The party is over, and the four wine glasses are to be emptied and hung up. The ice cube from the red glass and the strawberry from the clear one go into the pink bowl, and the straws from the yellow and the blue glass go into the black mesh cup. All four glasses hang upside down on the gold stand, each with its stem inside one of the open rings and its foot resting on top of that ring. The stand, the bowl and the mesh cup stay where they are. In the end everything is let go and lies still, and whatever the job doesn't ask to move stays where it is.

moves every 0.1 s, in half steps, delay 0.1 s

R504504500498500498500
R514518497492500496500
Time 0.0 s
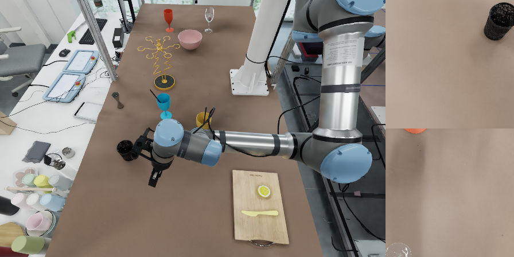C556 R508708728508599511489489599087 L464691322476597501528505596088

R528536493482500491500
R546558488469502485500
R563578483455502482500
R577590479443504480500
R587596474431506481500
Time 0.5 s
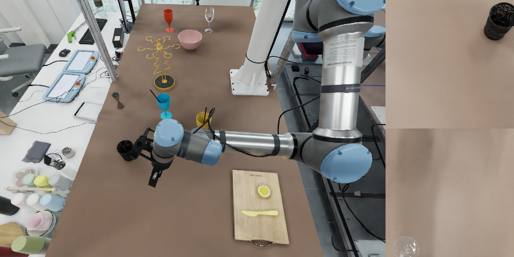C556 R513714727513599500489501599087 L464691322476597501528505596088

R591594472423510485500
R591586470417516490500
R585576474416520498500
R575562481416526504500
R564548489418530512500
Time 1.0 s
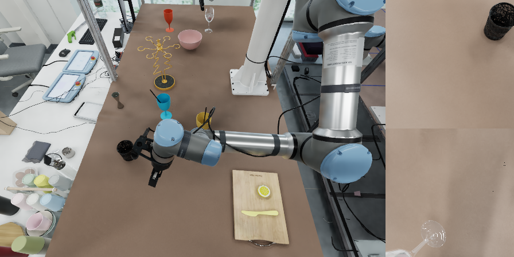C556 R526728722519590461496540591087 L464691322476597501528505596088

R552536500425534517500
R541526512433536521500
R531518523443536524500
R521510527453534524500
R515506529463530522500
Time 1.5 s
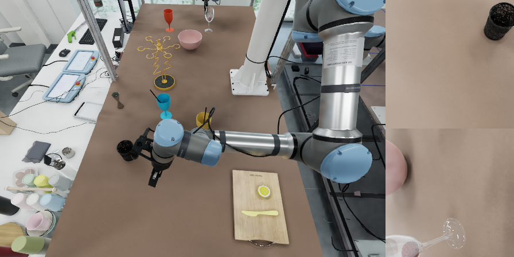C556 R535734722501568426505573568087 L464691322476597501528505596088

R511502526473524517500
R507500518482516511500
R505500512490510506500
R502500506496504504500
hold
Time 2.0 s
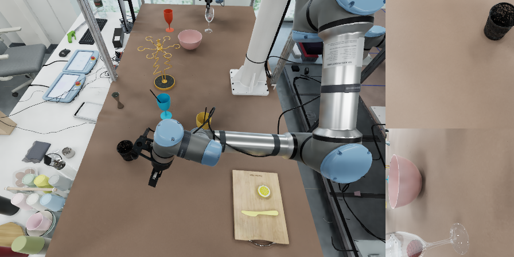C556 R536734725490559420506581559087 L464691322476597501528505596088

hold
hold
hold
hold
hold
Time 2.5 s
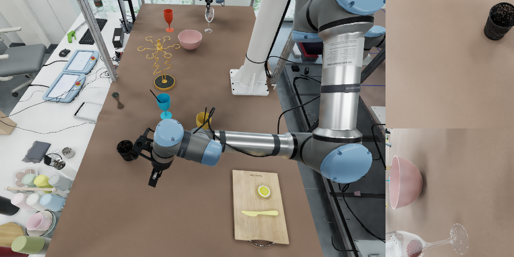C556 R536734726489559420505581558087 L464691322476597501528505596088

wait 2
R500500496498498504500
R502500492498494508500
R503502488497490516500
R505502484497484522500
R507504480495480530500
R509504476496476536500
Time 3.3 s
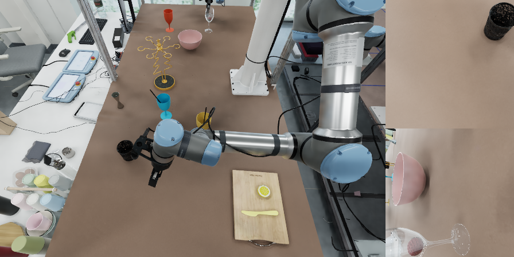C556 R536734724489557419499582558087 L464691322476597501528505596088

R509506474494474542500
R511506472494472548500
R513506471494470552500
R513506469495468558500
R513506469495468562500
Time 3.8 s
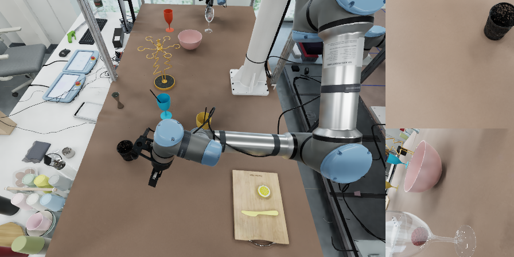C556 R537735720488552415472580553087 L464691322476597501528505596088

R513506469495468566500
R513506471495468568500
R513506473497470570500
R513506475497470570500
R513506477499472570500
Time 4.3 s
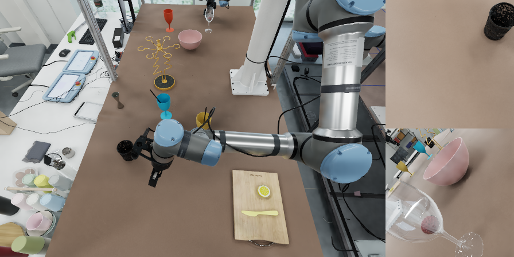C556 R539736715486545412438565543087 L464691322476597501528505596088

R513506479499474570500
R513506481501476568500
R511508483501478566500
R509508486503480564500
R509506488503482560500
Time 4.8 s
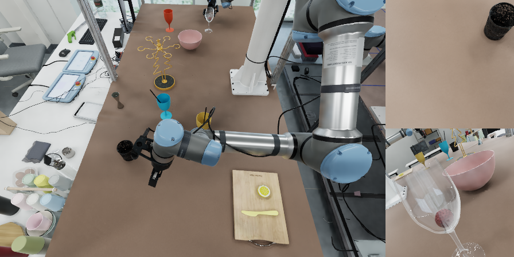C556 R540737712483539409412535532087 L464691322476597501528505596088

R508506490504484556500
R508506494504486550500
R506506496504488544500
R506504496504490538500
R504504498503492530500
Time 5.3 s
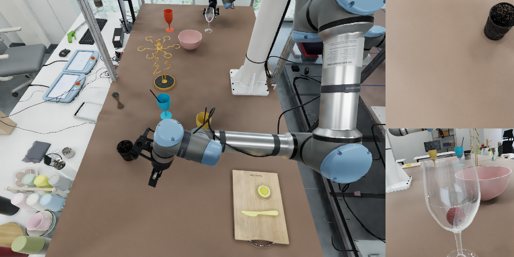C556 R541737710480535409404512525087 L464691322476597501528505596088

R504504500503496522500
R504502502501498514500
R502502502500500508500
hold
hold
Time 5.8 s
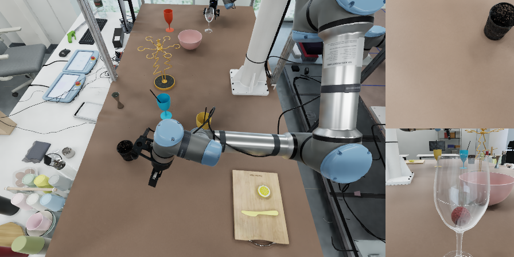C556 R541737710479534408403500523087 L464691322476597501528505596088

hold
hold
hold
hold
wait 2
R498506490500498498460
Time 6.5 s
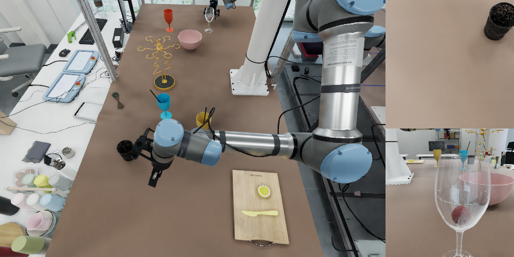C556 R542738710478534408403500523087 L464691322476597501528505596088

R495510478500498500460
R493514468500498500460
R488516458
R486518457500500500471
R488520454500500500485
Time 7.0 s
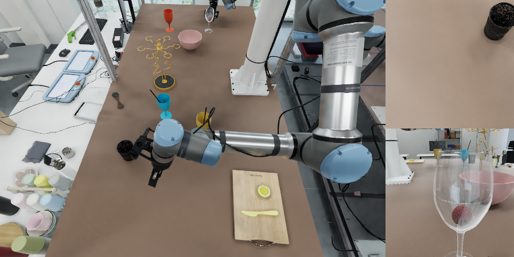C556 R541739707479534408403500523054 L464691322476597501528505596088

R488518458
R488516456
R488512456
R490510454
R490510452
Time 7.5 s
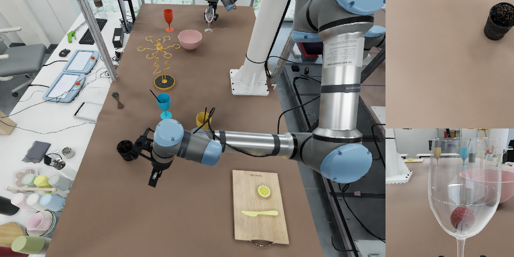C556 R539742701479534408403501523046 L464691322476597501528505596088

R490508456
R490506460500500502494
R493502466500500502494
R495500474500500502484
R495500480500500502484
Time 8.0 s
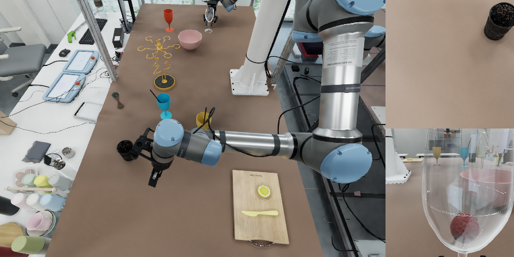C556 R538743695479534408403500523043 L464691322476597501528505596088

R497500486500500500460
R498500490500500500460
R498498494500500500468
R498498496500500500470
R500496496500500500482
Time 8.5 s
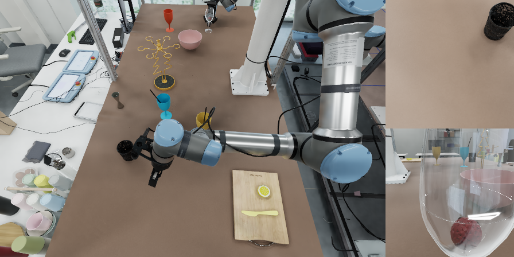C556 R538743693478534409403500523014 L464691322476597501528505596088

R500496496500500502490
R500478498500500502490
R500460498500500502490
R498424498
R498396500
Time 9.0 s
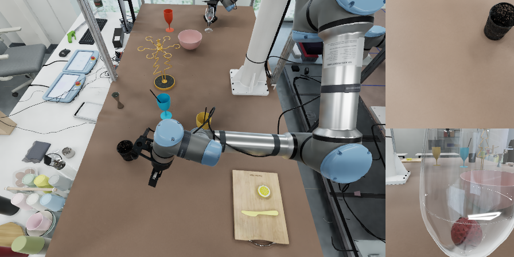C556 R538740693478534409403500523010 L464691322476597501528505596088

R498372500
R500358500
R500352498
R502348498
R500384498
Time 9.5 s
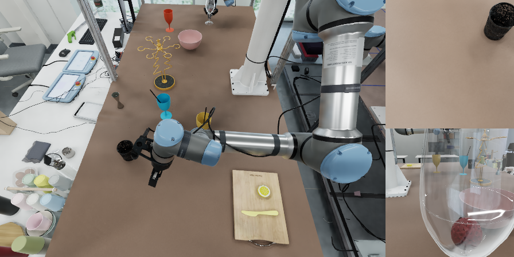C556 R537723693478534409403500523010 L464691322476597501528505596088

R500420498
R500454498
R500476498
R500488498
R500494498
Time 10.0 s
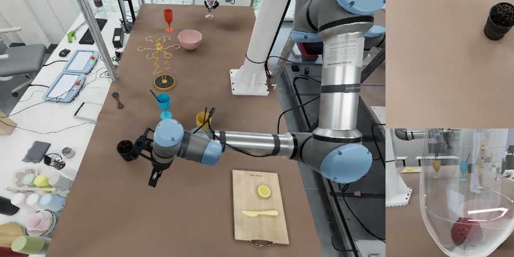C556 R537711693478534409403500523010 L464691322476597501528505596088

hold
hold
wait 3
R496502496498500496490
R485504487498502490490
R471508467495506478490
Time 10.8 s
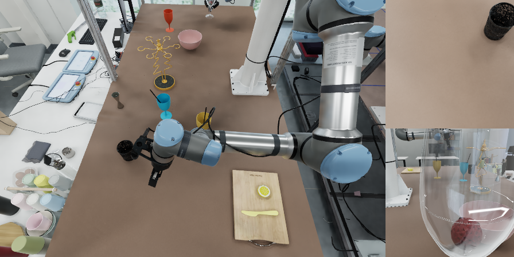C556 R537711692478534409403500523010 L464691322476597501528505596088

R452514444494510464490
R434518417494516450490
R423524391491520436490
R420532367493524426490
R421538345492528416490
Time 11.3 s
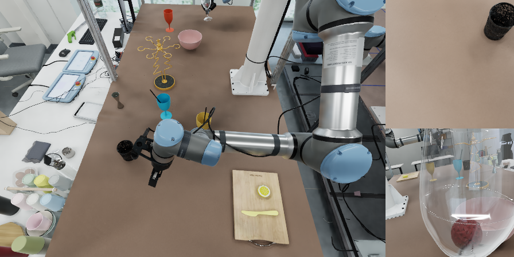C556 R530713684480536409406520529010 L464691322476597501528505596088

R428544327494530410490
R442548312496532406490
R460550306500534404490
R477550303502534406490
R498548308506534408490
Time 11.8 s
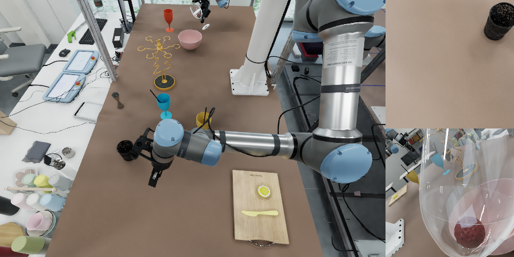C556 R520720655484542411434563542010 L464691322476597501528505596088

R514544317508534412490
R527538331509532420490
R536532350511530427490
R541526372509526440490
R538520398510522452490
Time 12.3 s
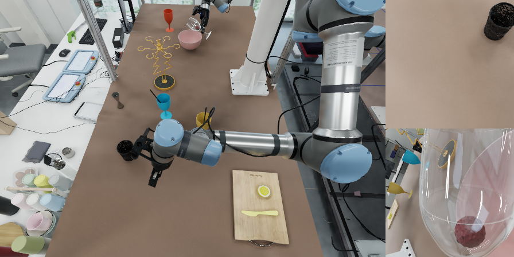C556 R522726632489551415470580552010 L464691322476597501528505596088

R531514427506516464490
R520508453505510478490
R513504473503506486490
R505500486502502492490
R504500492
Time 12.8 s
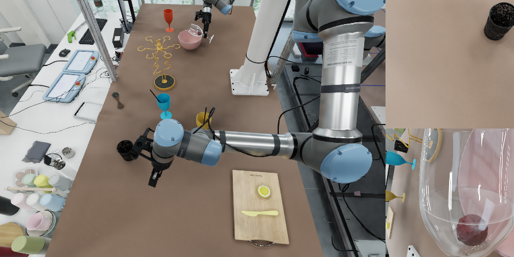C556 R526728621492556417489582556010 L464691322476597501528505596088

R502498496
hold
hold
hold
hold
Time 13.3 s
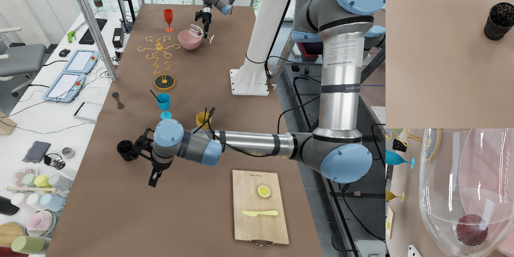C556 R527728620493556418490582557011 L464691322476597501528505596088

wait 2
R496506502495502486490
R492514502491502472490
R486510505486500459490
R482506507484500449490
R488498507484500445490
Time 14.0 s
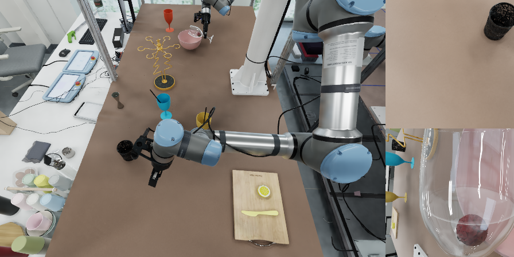C556 R526728620498554416498584554011 L464691322476597501528505596088

R492492504484500443490
R492486506483500441490
R488480507481500441490
R480478511484500449490
R473478513488500458490
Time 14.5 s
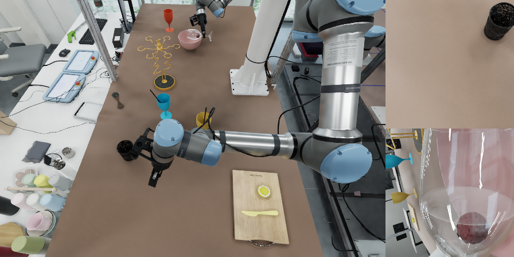C556 R524726621512544411524586545011 L464691322476597501528505596088

R465480516491500466490
R461482516493500470490
R459482516493500474490
R467486513495500480490
R463480514491500472490
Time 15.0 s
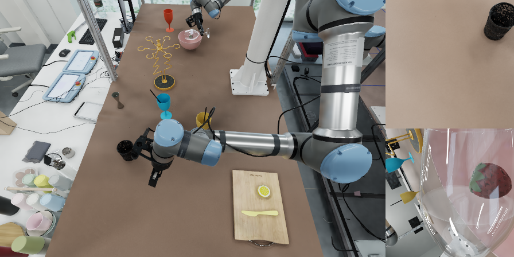C556 R519723623520536409540582541011 L464691322476597501528505596088

R459474516488500462490
R455478516486500459490
R453484518486498457490
R455492518486498457490
R457490518486498453490
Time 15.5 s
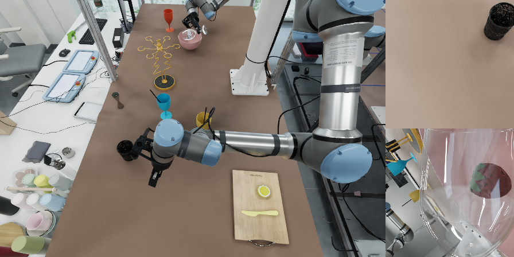C556 R512720625525526407554576536011 L464691322476597501528505596088

R461484516484500449490
R461474516484500445490
R461466516482500443490
R471472513486500457490
R480478509491500468490
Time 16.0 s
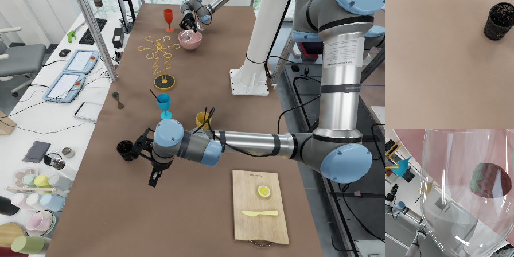C556 R506717627530511405572562530011 L464691322476597501528505596088

R490482506495500482490
R494486504498500490490
R498454502
R498420502
R500388500
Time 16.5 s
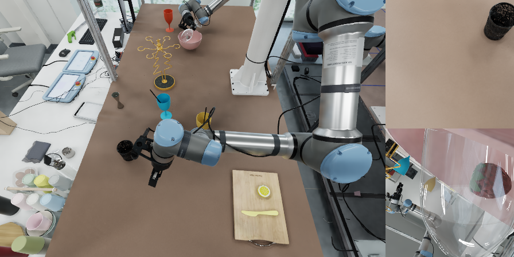C556 R504713627531505405578555529011 L464691322476597501528505596088

R502368502
R502396502
R502426502
R502458502
R502480502
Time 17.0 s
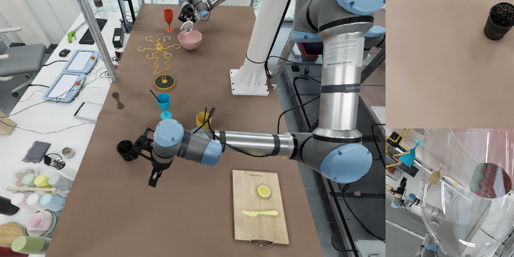C556 R504697627531505405578555529011 L464691322476597501528505596088

R500492502
hold
hold
hold
hold
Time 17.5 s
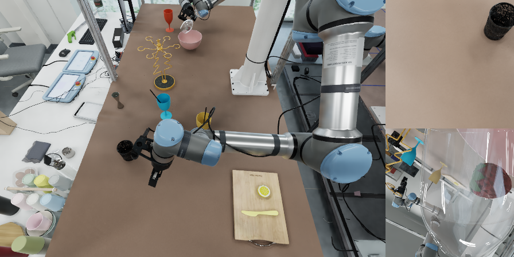C556 R504695628531505405578555529011 L464691322476597501528505596088

hold
R500512500
R500524500498500498490
R498536500
R498544498498500496490
R498548498
R498550498498500494490
R498540498
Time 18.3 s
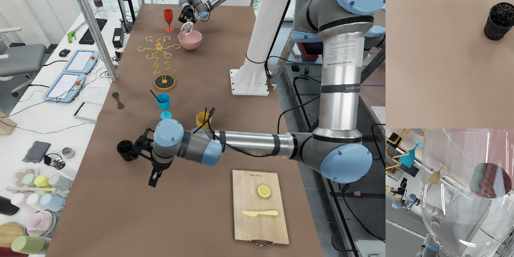C556 R504700628531504405579554528011 L464691322476597501528505596088

R498540500
R498540500498500496490
R498544500
R498546498498500494490
R498548498
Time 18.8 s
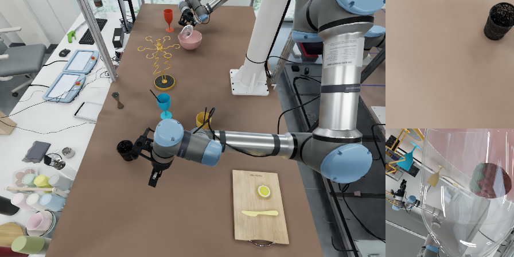C556 R504707628531502405580553528011 L464691322476597501528505596088

R498550498498500494490
R498540498
R488522503495500484490
R478504505491500474490
R474494507491498468490
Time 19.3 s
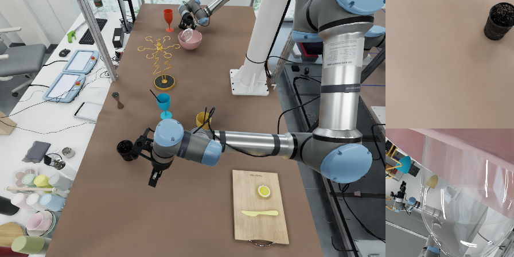C556 R503713628531500405582550527010 L464691322476597501528505596088

R468488509488498462490
R464486510486498457490
R466486509488500460490
R474488507491500470490
R484492505493500480490
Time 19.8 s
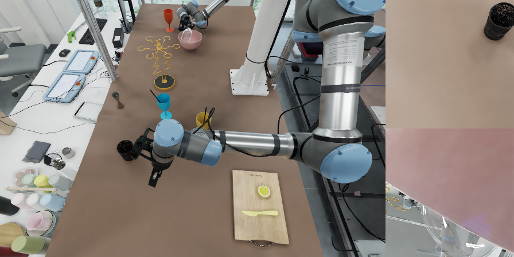C556 R498711630530488405590535525010 L464691322476597501528505596088

R490490500495500488490
R496490500498500494490
R498448498
R500408498
R498368498
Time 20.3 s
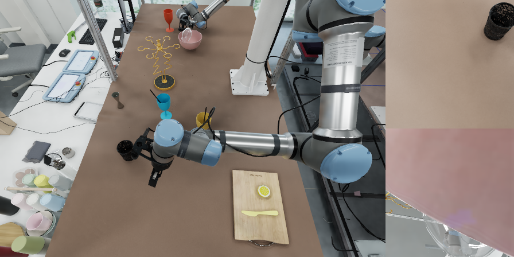C556 R497708630529484406593529524010 L464691322476597501528505596088

R500344500
R500374500
R500412500
R500450500
R500476498
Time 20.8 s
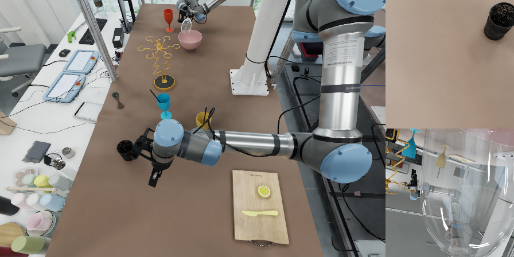C556 R497690630529484406593529524010 L464691322476597501528505596088

R500488498
R500494498
hold
hold
hold
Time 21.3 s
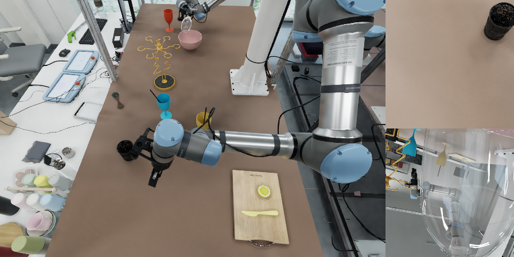C556 R497688630529484406593529524010 L464691322476597501528505596088

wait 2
R494500494
R473496475496504496490
R442488444490510490490
R404482406483518485490
R366478368477528479490
R333476333473536475490
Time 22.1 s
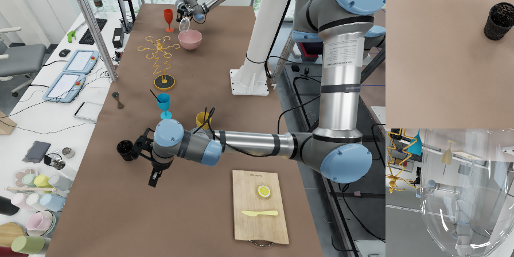C556 R489686623524479405595526518010 L464691322476597501528505596088

R309480306473546473490
R347486342479538479490
R339492331481542477490
R334500321483548477490
R323508303485556477490
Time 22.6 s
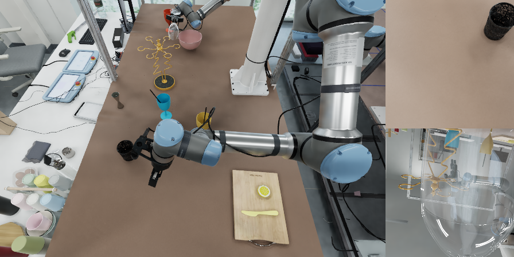C556 R466683600503466406599516497010 L464691322476597501528505596088

R361510342489546480490
R365516340493548482490
R375522345497550484490
R381526347499552484490
R394526356501550486490
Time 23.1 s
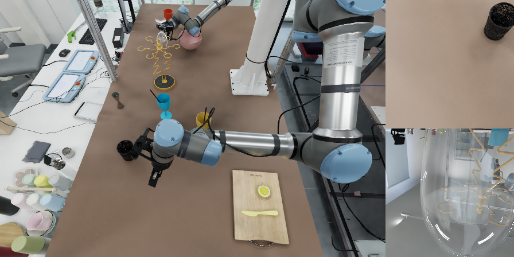C556 R442685572473462411595504469010 L464691322476597501528505596088

R415526378503544488490
R440520409504532492490
R463514440504522494490
R480508465502512496490
R491506480502506498490
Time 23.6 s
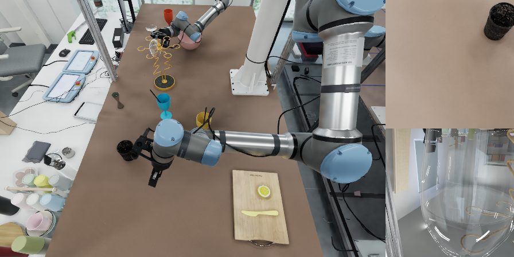C556 R432688558456465417588500453010 L464691322476597501528505596088

R495502488
R498500492
R500500494
hold
hold
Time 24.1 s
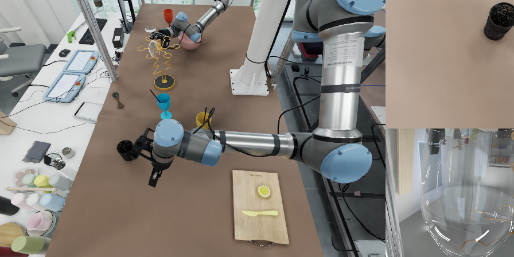C556 R431688556454466418587500451010 L464691322476597501528505596088

hold
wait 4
R506498492
R511498479
R515496469498500502490
R518494461
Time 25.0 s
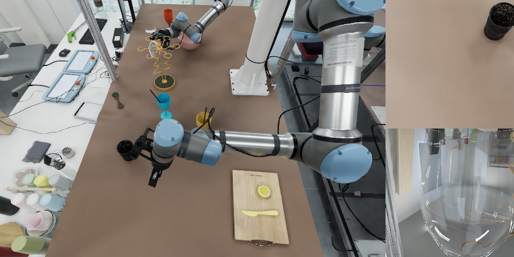C556 R431689555454466418587500451010 L464691322476597501528505596088

R520492455
R522492455
R522492453
R518492463
R519494465
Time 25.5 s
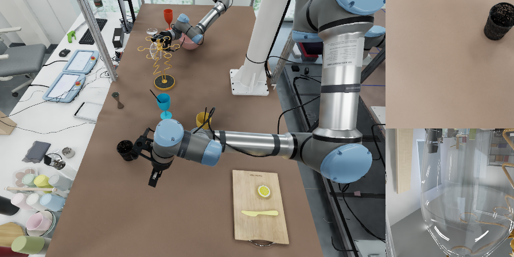C556 R434688549454465418587500451010 L464691322476597501528505596088

R521494465
R519496465
R517496465
R513496465
R507496468
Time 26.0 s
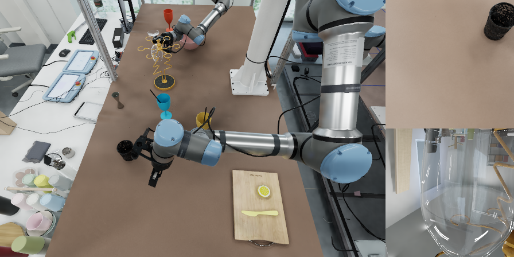C556 R437688544454465418587500451010 L464691322476597501528505596088

R501496470
R497496472
R491498476
R487500481
R483500487
